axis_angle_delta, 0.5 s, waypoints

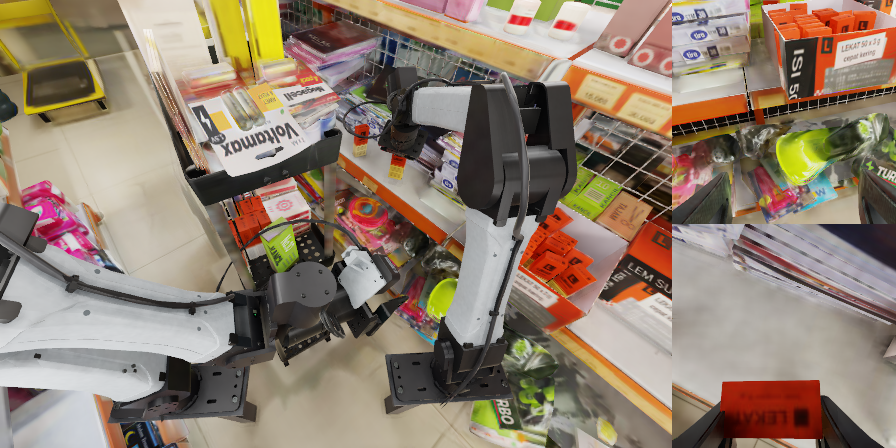R 512 -225 107, 55 -23 -80, -46 -89 -7, 40. L 120 -120 131, 41 -87 -25, -91 -42 -3, 65. Camera -83 -7 546, 62 -6 -78, -5 -100 3

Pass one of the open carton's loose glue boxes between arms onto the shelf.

right position: 4.7 -2.7 -0.2; rotation: -0.35 -0.31 -0.88 12.3; gripper: 3.5
left position: 0.2 0.1 -0.1; rotation: -0.32 0.66 0.68 1.4; gripper: 6.6
